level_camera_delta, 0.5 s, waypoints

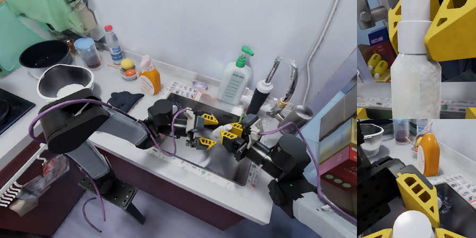R 145 492 314, -66 10 75, 75 0 66, 21. L 115 534 332, 99 3 -14, -15 23 -96, 60. Camera 717, 0 81 59, 100 0 0

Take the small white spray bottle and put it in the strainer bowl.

R500501499499501500479 L517499499499500499501
